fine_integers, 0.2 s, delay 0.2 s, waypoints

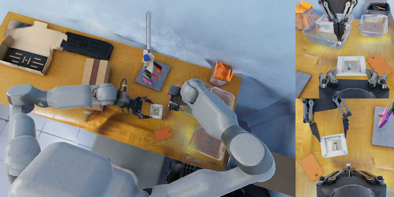R 446 -187 106, -2 21 -98, 100 5 -1, 4. L 397 -104 81, 14 -76 -64, -98 -19 0, 74. Camera 123 -169 1282, 26 9 -96, 31 -95 0
44560,-18690,10562,-20549,-21511,-2119,445,39731,-10410,8147,18784,-15562,8815,7391

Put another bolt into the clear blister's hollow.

39544,-12959,9562,-18838,-22845,-2058,0,39680,-10389,8077,18758,-15579,8828,3295
